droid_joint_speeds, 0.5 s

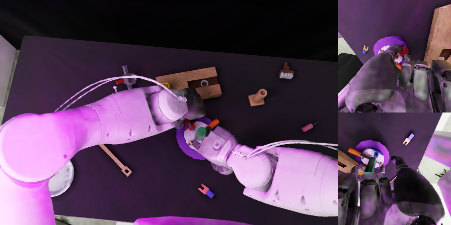R joints 133 -20 -64 121 -79 -16 -19, 344 -53 131, 4 -6 -100, -77 -64 1, 34, tips -49 -73 199, -45 -117 200, -24 -78 97, -4 -79 90, 16 -86 80. L joints 106 -18 -44 83 -88 5 3, 451 21 68, -8 14 -99, 72 -68 -16, 13, tips -40 89 191, -41 111 192, -24 82 99, -5 83 92, 16 87 82. Camera 238 50 953, 26 3 -97, 11 -99 0

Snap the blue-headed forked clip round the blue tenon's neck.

[-0.06, -0.17, 0.04, 0.02, 0.97, -0.04, 0.06, 0.61, 0.000, 0.000, 0.000, 0.000, 0.000, 0.000, 0.000, 0.000, 0.000, 0.000, 0.000, 0.000, 0.000, 0.000, 0.000, 0.00, 0.00, 0.00, 0.00, 0.00, 0.00, 0.00, 1.00, 0.000, 0.000, 0.000, 0.000, 0.000, 0.000, 0.000, 0.000, 0.000, 0.000, 0.000, 0.000, 0.000, 0.000, 0.000]
